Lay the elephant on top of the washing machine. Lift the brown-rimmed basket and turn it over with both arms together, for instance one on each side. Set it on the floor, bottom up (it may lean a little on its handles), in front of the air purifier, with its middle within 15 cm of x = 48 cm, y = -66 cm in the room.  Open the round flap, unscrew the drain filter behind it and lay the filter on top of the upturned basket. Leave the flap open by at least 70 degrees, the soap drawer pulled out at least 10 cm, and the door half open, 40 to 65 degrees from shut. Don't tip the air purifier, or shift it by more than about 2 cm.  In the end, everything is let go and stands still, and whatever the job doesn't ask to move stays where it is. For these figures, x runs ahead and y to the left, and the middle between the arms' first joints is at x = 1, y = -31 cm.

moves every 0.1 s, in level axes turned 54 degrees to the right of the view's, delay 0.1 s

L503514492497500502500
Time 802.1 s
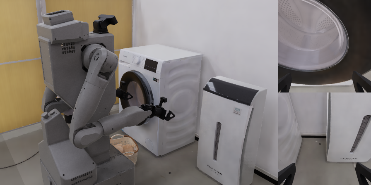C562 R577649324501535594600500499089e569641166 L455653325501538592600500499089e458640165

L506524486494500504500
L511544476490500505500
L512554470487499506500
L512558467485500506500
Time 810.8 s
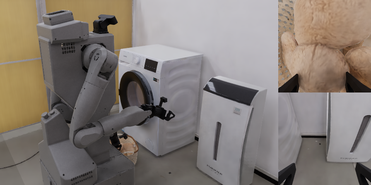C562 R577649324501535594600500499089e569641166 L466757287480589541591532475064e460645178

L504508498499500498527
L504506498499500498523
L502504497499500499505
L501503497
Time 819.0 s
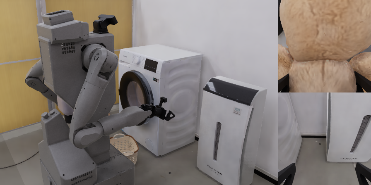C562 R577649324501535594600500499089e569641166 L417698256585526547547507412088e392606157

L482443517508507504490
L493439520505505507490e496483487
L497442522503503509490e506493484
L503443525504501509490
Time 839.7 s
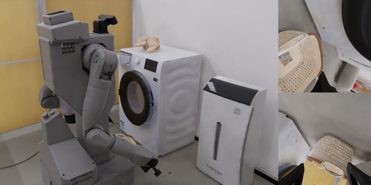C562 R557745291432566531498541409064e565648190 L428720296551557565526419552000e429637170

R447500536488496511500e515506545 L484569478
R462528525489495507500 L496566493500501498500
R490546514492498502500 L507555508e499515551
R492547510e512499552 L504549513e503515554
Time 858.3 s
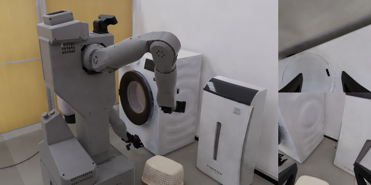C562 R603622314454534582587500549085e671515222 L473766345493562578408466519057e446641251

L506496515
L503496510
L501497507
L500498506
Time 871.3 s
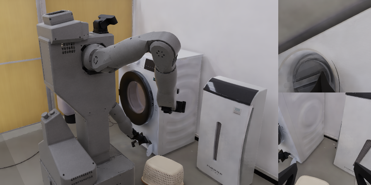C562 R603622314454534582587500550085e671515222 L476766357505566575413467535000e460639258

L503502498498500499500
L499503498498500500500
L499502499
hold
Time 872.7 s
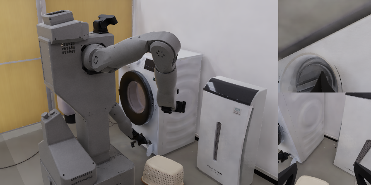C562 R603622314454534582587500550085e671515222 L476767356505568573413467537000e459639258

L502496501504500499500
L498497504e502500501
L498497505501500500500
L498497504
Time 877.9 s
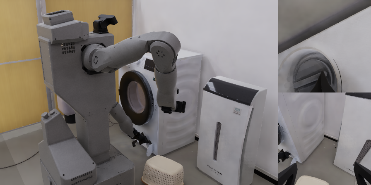C562 R603622314454534582587500550085e671515222 L477766358505568574413467536000e460638259

L499504495
L500504495
L499503497
L499504496498500500500
L500505495497500500500
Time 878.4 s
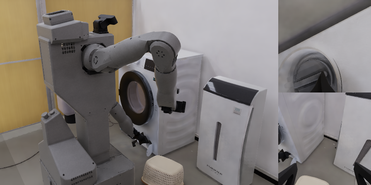C562 R603622314454534582587500550085e671515222 L477766358505568573413468537000e460638259

L499505495496500501500
L499506495496500501500
L499506495496500500500
L499505495496500500500
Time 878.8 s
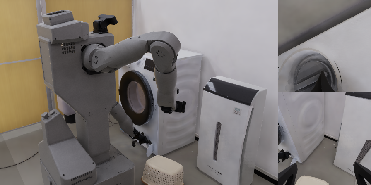C562 R603622314454534582587500550085e671515222 L477766358505569572413468537000e460638260

L500500500500500500500
L500500500500500500500
hold
L501503497
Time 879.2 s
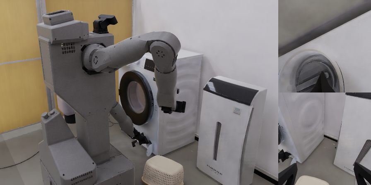C562 R603622314454534582587500550085e671515222 L477767357506570571413468538000e460638260

L501501498
L501501498
L502501498
L500501498
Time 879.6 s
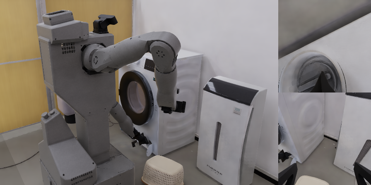C562 R603622314454534582587500550085e671515222 L478767357506571571413469539000e460638260

hold
L498500498502499500500
L496499498504498500500
L498497501504499500500
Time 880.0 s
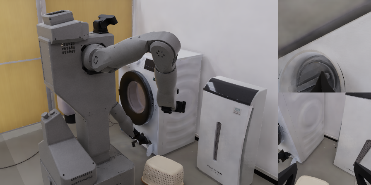C562 R603622314454534582587500550085e671515222 L477766357505569572413468537000e460638259

L500497501
L501497504
L500497505e502500500
L499498503
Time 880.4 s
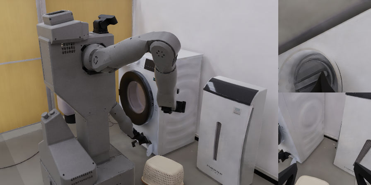C562 R603622314454534582587500550085e671515222 L476766358504568573413467536000e459638259

L501500500
L502500501499500500500
L500501501498500500500
hold
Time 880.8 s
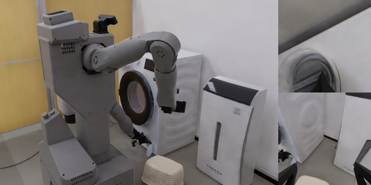C562 R603622314454534582587500550085e671515222 L476766358504569573413467536000e460638259

L501500501499500500500
L502502499
L502503497498500500500
L503504495e499500499
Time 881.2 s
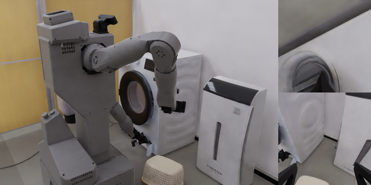C562 R603622314454534582587500550085e671515222 L476767357504570571413467537000e460638259

L503504494498500499500
L500503496
L500502498499500500500
L502503497498500500500
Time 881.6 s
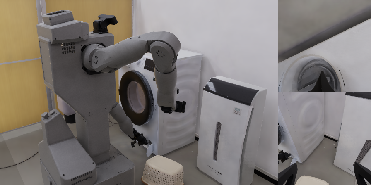C562 R603622314454534582587500550085e671515222 L476768355504572570413468537000e461638259

L501503497
L503503497498501499500
L503503497498501499500
L501502497498500500500
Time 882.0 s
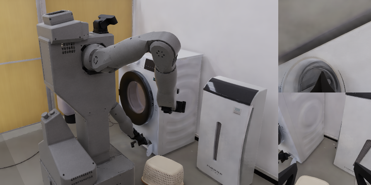C562 R603622314454534582587500550085e671515222 L476769355504573568413469539000e462638259

L501502497
L502502497499500500500
L499502497499500500500
hold
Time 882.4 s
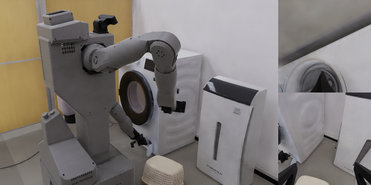C562 R603622314454534582587500550085e671515222 L477770354504574567413470539000e461638259

hold
hold
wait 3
L500496502504500500500
L501492504508500499500
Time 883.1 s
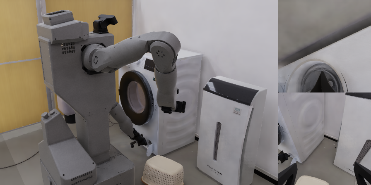C562 R603622314454534582587500550085e671515222 L477770354504574567413470539000e461638259

L500491506508500499500
L499494505505500500500
L500495507503501500500
L501493510
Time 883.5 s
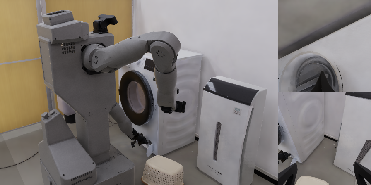C562 R603622314454534582587500550085e671515222 L476767356504568573412468535000e459638259

L501494510
L502495508e503499502
L500496506
L501499502
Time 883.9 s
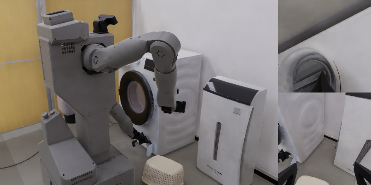C562 R603622314454534582587500550085e671515222 L477766358505568573413467536000e459638259

L501499501
L500498502
L500499501
hold
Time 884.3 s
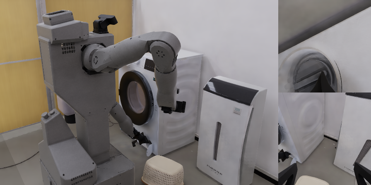C562 R603622314454534582587500550085e671515222 L477766358505568573413468536000e460638259

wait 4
L499500501499499500500
L499501501
L500501500498500501500
L500502498e499499501
L501503497498500500500
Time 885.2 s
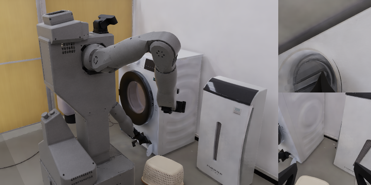C562 R603622314454534582587500550085e671515222 L477766358505569572413467537000e460638259

L499505494497500500500
L500506493497500500500
L502506493497500500500
L500506494497500500500
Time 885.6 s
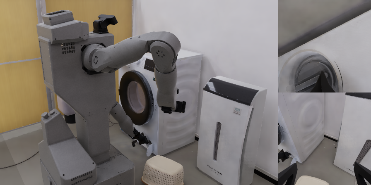C562 R603622314454534582587500550085e671515222 L477767357505570571413468537000e460638259

L501504495
L502503496
L502502497
L501502497
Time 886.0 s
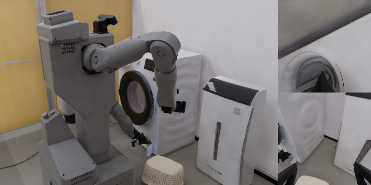C562 R603622314454534582587500550085e671515222 L477767357505571570413468538000e460638259

L500502497
L500503497
L500502498
hold
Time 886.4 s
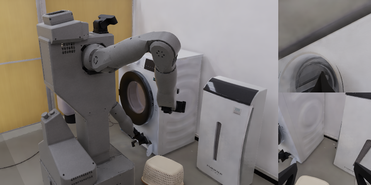C562 R603622314454534582587500550085e671515222 L476767357504571570413468538000e460638259

hold
hold
hold
hold
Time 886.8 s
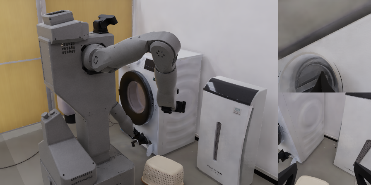C562 R603622314454534582587500550085e671515222 L477767357504571570413468538000e460638259

L500498500502500500500
L501497500505500500500
L501495503505500500500
L498495505504500500500
L500495506
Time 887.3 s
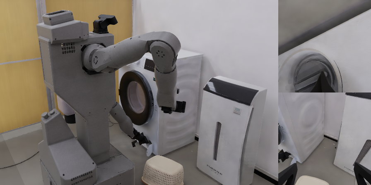C562 R603622314454534582587500550085e671515222 L477766357504568573412467535000e460638259

L500496506
L499498504499500501500
L499500502
L501499502499500500500
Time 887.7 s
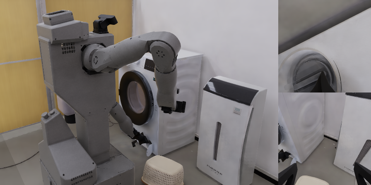C562 R603622314454534582587500550085e671515222 L477766358504568573412467535000e460638259

L500500501499500500500
L501501500498501500500
L500502500
L499502499498500500500
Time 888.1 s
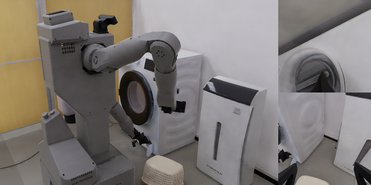C562 R603622314454534582587500550085e671515222 L478766357505570571413468537000e460638259

L498502498e498500500
L499501498
hold
hold
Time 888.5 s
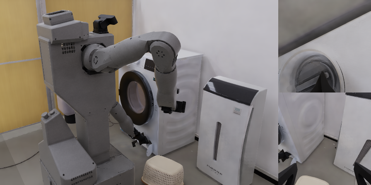C562 R603622314454534582587500550085e671515222 L477767357504571571412469537000e460638260

hold
hold
hold
L499499501502500500500
L499497502504500500500
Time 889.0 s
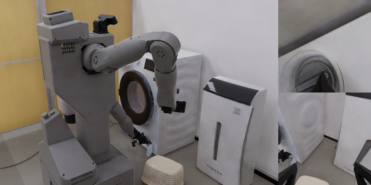C562 R603622314454534582587500550085e671515222 L477767357504571571413469537000e460638260

L499496504503500500500
L501495506
L501496505
L501498503
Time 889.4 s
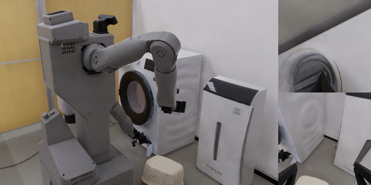C562 R603622314454534582587500550085e671515222 L477766358505569572412468536000e460638260

L499499503499500501500
L499500502
L500500502499500500500
L500500502499500500500
